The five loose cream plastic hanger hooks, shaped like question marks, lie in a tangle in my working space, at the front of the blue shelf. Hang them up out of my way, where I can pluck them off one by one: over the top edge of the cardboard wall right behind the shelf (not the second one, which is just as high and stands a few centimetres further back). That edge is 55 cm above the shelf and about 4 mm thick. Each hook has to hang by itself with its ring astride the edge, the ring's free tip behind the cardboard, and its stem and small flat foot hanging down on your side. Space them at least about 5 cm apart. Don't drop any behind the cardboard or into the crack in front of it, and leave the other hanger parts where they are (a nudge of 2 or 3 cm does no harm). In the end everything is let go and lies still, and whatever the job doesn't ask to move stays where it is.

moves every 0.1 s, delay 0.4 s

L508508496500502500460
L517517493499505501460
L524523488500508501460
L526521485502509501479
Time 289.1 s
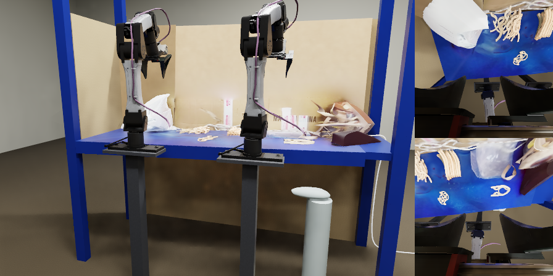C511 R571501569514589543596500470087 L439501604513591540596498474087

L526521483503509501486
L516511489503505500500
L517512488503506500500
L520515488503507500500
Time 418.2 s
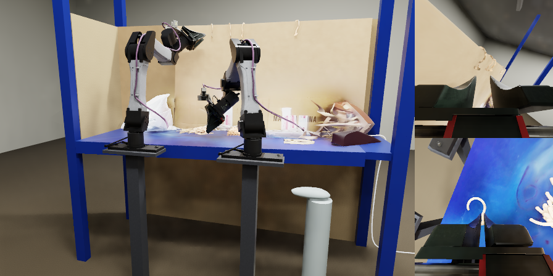C511 R499560576425563479481510598006 L493448642565444552527454416046

R518487513507499499495 L488491475504501501500
R516489511506499499495 L489492479504501500500
R514491511506499498495 L491493481503501500500
R513492510505499498495 L493493485
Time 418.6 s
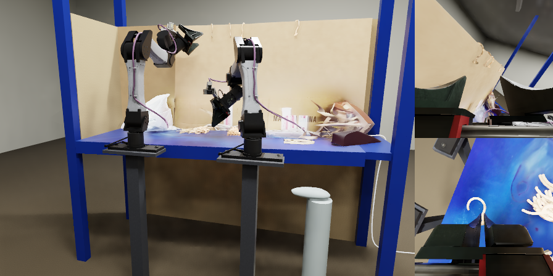C511 R505554579424563481481507598006 L488450635564444552527453416087

R513491509504499498495 L494492487
R514491509504499498495 L494491489503500501500
R513492510504500498495 L495492489503500501500
R511494509504500498495 L495492489503500501500
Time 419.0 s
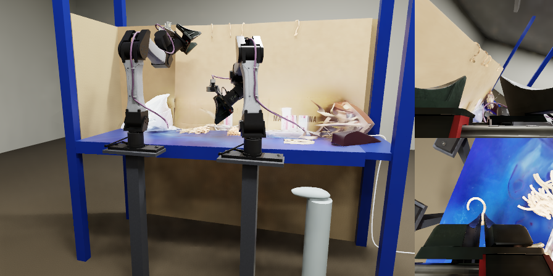C511 R508551580424563482480505598006 L487451633564443551526453416087

R509496508503500498495 L495492490503500501500
R508497506503500498495 L495492490503500501500
R508497506503500498495 L495492490503500501500
R508497506503500498495 L495491490503500501500
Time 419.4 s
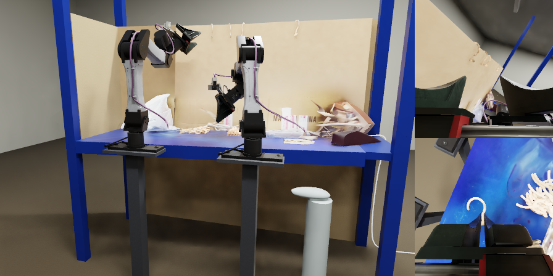C511 R509550581424563482480504598006 L487451632564443551526453416087

R508497506503500498495 L495492490503500501500
R508497506502500498495 L495492490503500501500
R508497506 L495492490503500501500
R506497505 L495492490503500501500
R505498504 L495492490503500501500
R505498504 L496492491503500501500
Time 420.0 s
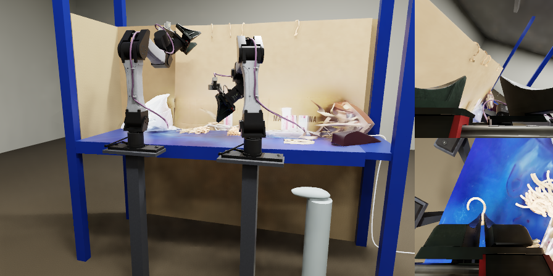C511 R510549581425563482480503598006 L487451632564443551526453416087

R505498504 L498496495
R504498504
R505497504 L500502501
R504498503 L500502501
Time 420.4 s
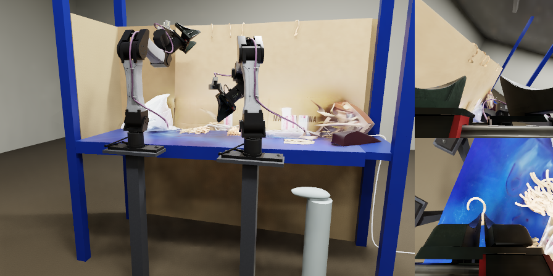C511 R510549582425564482480503598006 L486449630564442550526455415087

R503498503 L500502502
R503499503 L500502502
R503499503 L500502502
R503499502 L500502502
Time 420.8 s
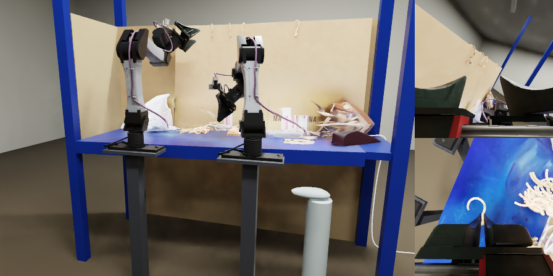C511 R511549582425564483480503598006 L486448629565442549526456414087

R503499502 L500502502
R503498502 L500502501
R503498502 L500502501
R503498502 L500502501
R503498502 L500502501
R503498502 L500502501
R502499502
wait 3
R500492501504503500495
R501485502507506500495
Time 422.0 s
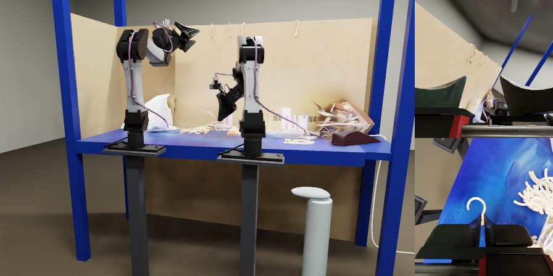C511 R511549583425564483480502598006 L486448629565442550526456414087

R503473501512512499495
R504462498515517499495
R506456495515520500495
R509457494513521500495
R512463494510521500495
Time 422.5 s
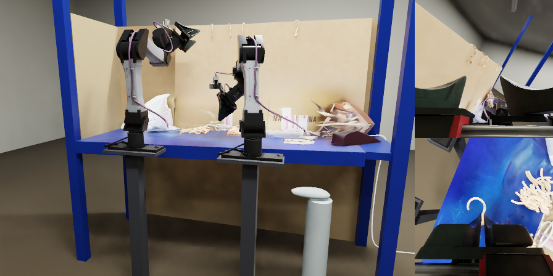C511 R512547585425566488482497598006 L486448629565442550526456414087

R514466496510521500495
R517467497510522501495
R519467498511522501495
R521467499511522501495
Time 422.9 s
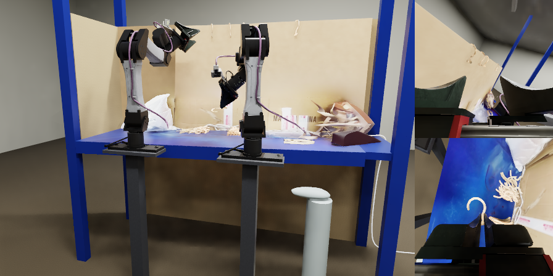C511 R515530587427565522501470595006 L486448629565442550526456414087

R522468500512521501495
R524469501512521501495
R525470502512522501495
R527470504513522501495
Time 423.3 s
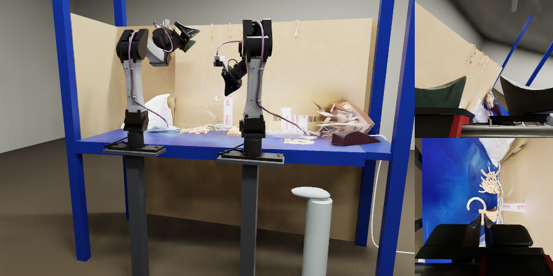C511 R519518590433559545517454587006 L486448629565442550526456414087

R529470504513522502495
R531470505513522502495
R531470505513522502495
R531470506514522502495
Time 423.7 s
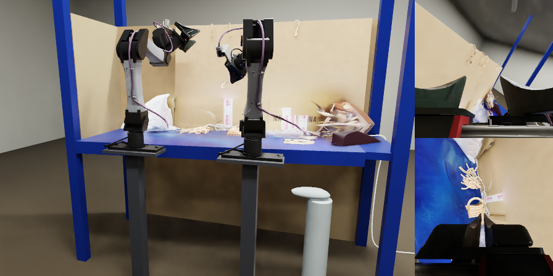C511 R527504593445548568533437571006 L486448629565442550526456414087

R532470506514522502495
R534470506515522502495
R535470506515522502495
R535470506515523502495
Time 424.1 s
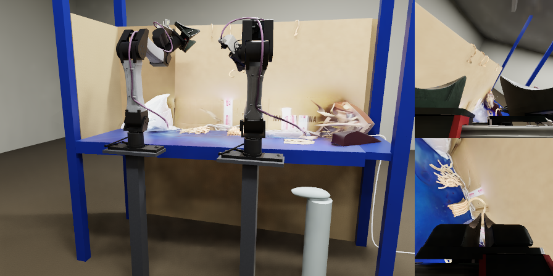C511 R535490596460533586544425549006 L486448629565442550526456414087

R535470507515523502495
R536470508516523502495
R535471510516522503495
R535471511516522503495
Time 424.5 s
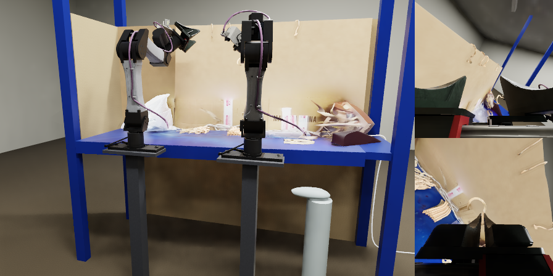C511 R544477601477514596551417524006 L486448629565442550526456414087

R534469511516522503495
R533465510517522502495
R532459509519522502495
R530458508520522501495
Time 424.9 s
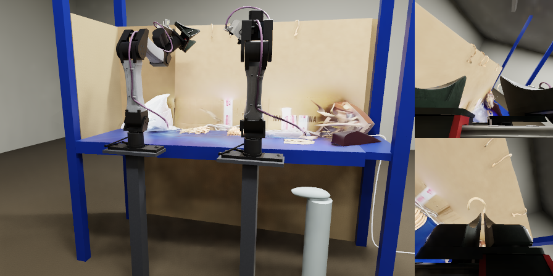C511 R555464606500492600552415493006 L486448629565442550526456414087

R527460509519522501495
R526463510518521501495
R524465511518521501495
R523466511519521501495
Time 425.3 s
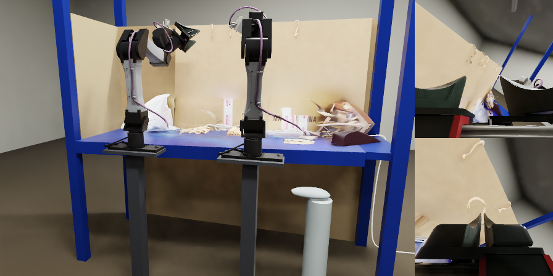C511 R565454611518475595548418469006 L486448629565442550526456414087

R520467512519521501495
R518470514518521501495
R516472515517521501495
R512478513514519501495
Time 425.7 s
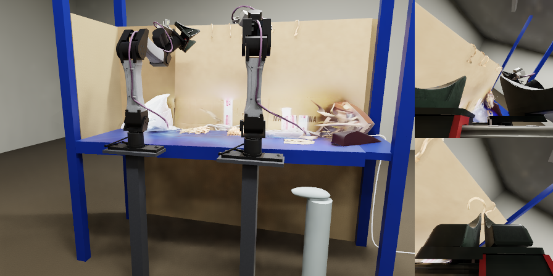C511 R573442617536455582538427444006 L486448629565442550526456414087

R509483511512516502495
R505488505509512502495
R502490502508509502495
R499493498505506502495
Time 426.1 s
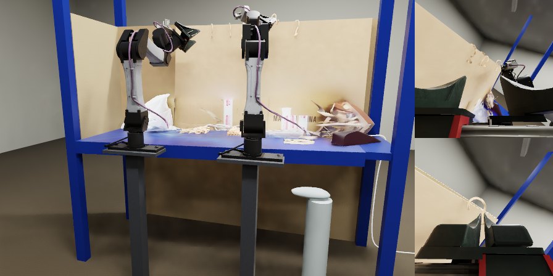C511 R579431625549439562524441423006 L486448629565442550526456414087

R496495496504503501495
R495497496503501501495
R494497496503500501495
R494498497503499502495
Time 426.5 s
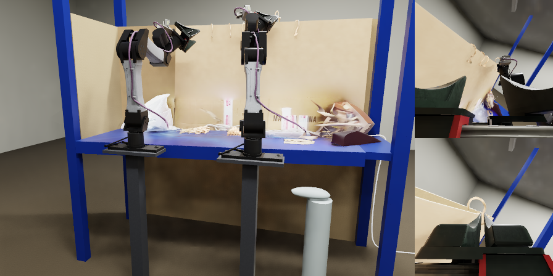C511 R583428629557434550513448416006 L486448629565442550526456414087

R494499498503499502495
R494499498503499501495
R494499498503499501495
R494499498503499501495
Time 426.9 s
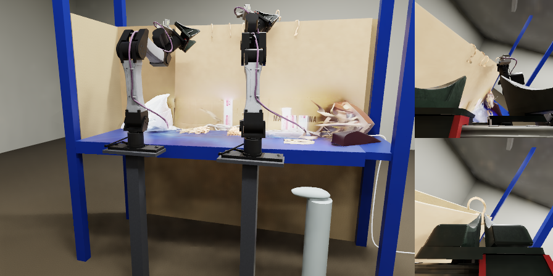C511 R583427629558434548511448415006 L486448629565442550526456414087

R494499499
R494499499
R494499499
R494499499
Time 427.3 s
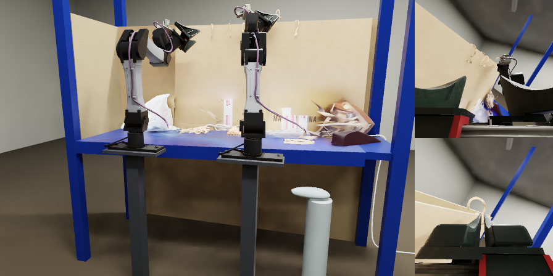C511 R583427628558434547511449415006 L486448629565442550526456414087

R494499499
R495500499
R497500499
hold
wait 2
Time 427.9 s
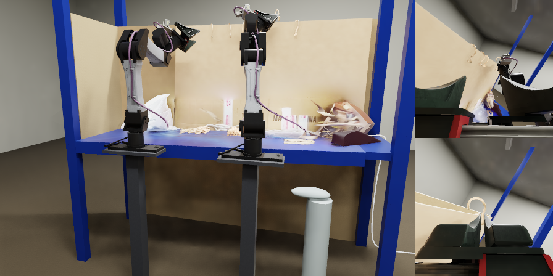C511 R582427628558433547512450414006 L486448629565442550526456414087

R501501506498500501495
R502503512497500501495
R503503515496500501495
R504505516496500502495
R504504514497499501495
R504502511
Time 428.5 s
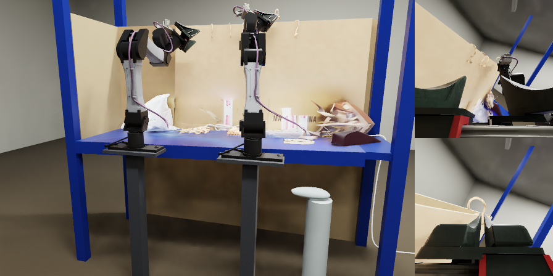C511 R582426629558433546512451414006 L486448629565442550526456414087

R503502502501499501495
R502504496
R502512495
R502521496
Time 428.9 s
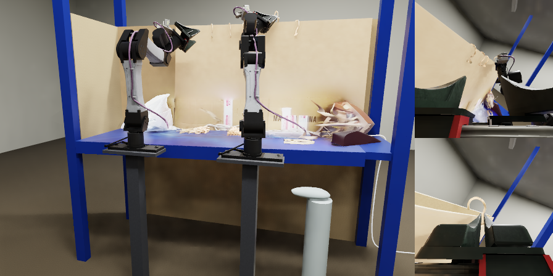C511 R583427633559436549512447416006 L486448629565442550526456414087

R502518492
R501511486
R501502482503499500495
R501501485
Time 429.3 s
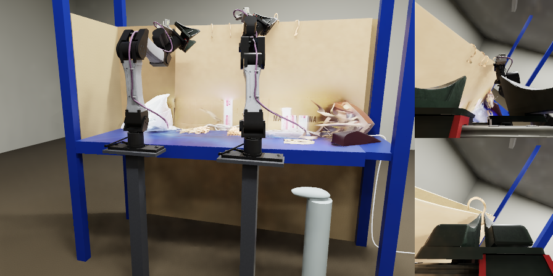C511 R583432635559436549512447416006 L486448629565442550526456414087

R501498487502500501514
R502497490501500501513
R502496490501500501510
R501495490
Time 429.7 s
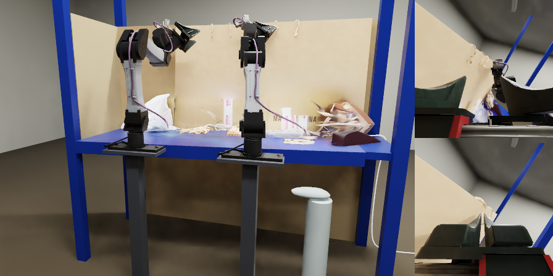C511 R583439635559436549512447416006 L486448629565442550526456414087

R498497489
R496499487
R490504482
R484505476
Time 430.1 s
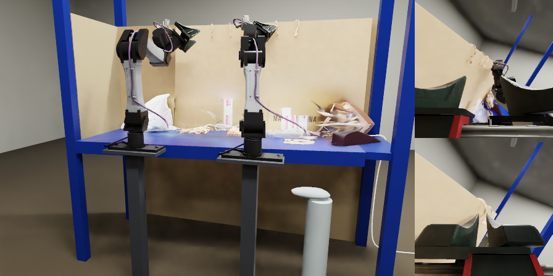C511 R583439634559436549512448416018 L486448629565442550526456414087

R477508469
R474510466
R481507472
R485507474498501499540
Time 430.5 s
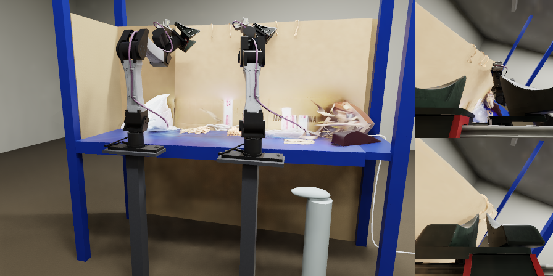C511 R581443633559436549513448416018 L486448629565442550526456414087

R487507474498501499540
R487506473499501499540
R491500479500501500530
R494499480500501500521
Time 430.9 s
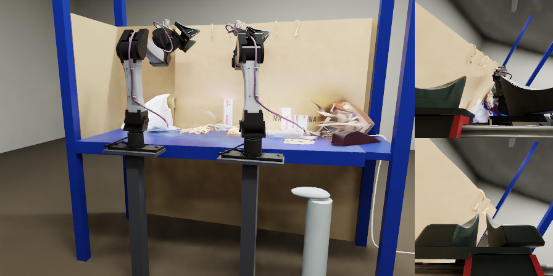C511 R572447626558435549514449415027 L486448629565442550526456414087

R496499479500501500507
R495499478
R495497479
R496496481
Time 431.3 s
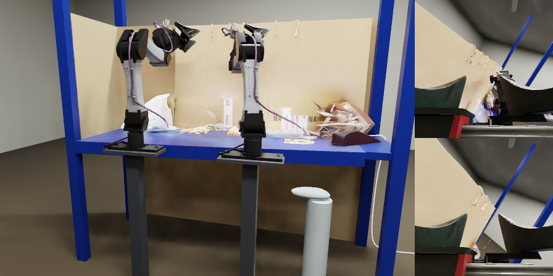C511 R568450622558435549514448415083 L486448629565442550526456414087

R496497482
R497498482
R497498482
R498496485
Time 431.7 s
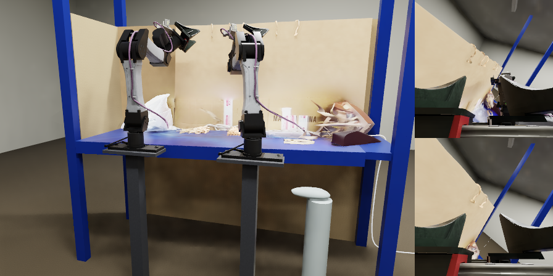C511 R566451618558435549513448415086 L486448629565442550526456414087

R499496487
R501496488
R501496489
R501496489
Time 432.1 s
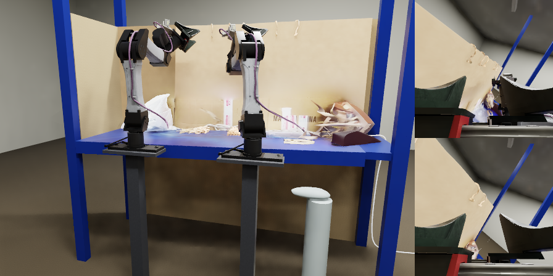C511 R565452616558435549513448416086 L486448629565442550526456414087

R501495489
R501495489
R501495489
R501495489
R501495489
R501496491
R500498495
hold
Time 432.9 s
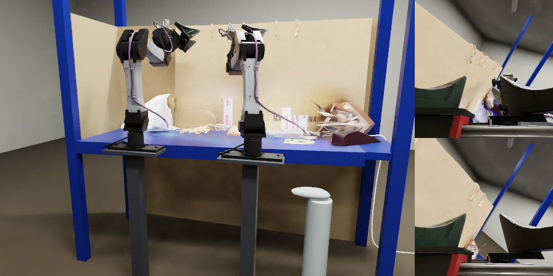C511 R565452615558435549513448416086 L486448629565442550526456414087

R500503501
R500502501
R500502501
R500502501
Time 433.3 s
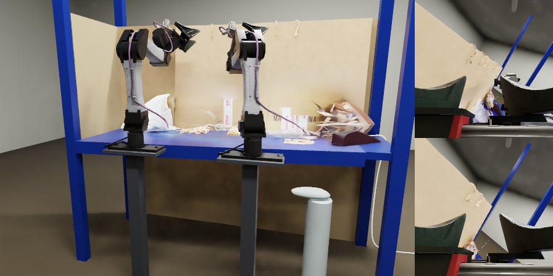C511 R565450613559435548513449415086 L486448629565442550526456414087

hold
hold
R500502501
hold
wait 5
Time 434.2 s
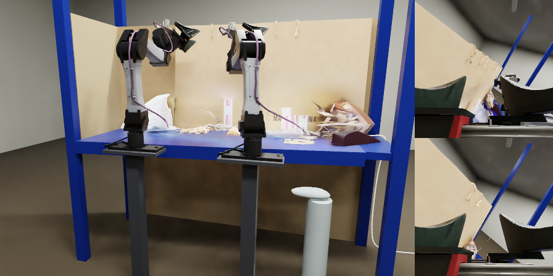C511 R565451613558435548513449415086 L486448629565442550526456414087

hold
hold
hold
hold
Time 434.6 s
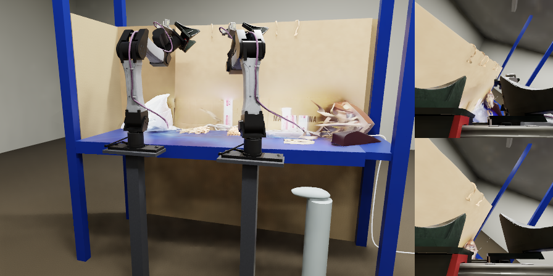C511 R565451613558435548513449415087 L486448629565442550526456414087

hold
hold
hold
hold
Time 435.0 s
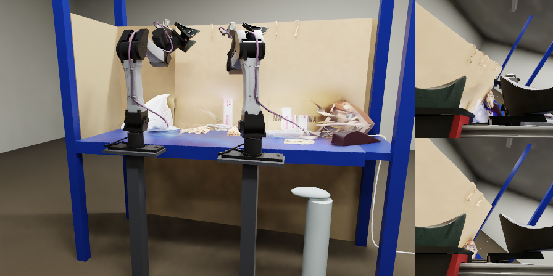C511 R565451613558435548513449415087 L486448629565442550526456414087

done
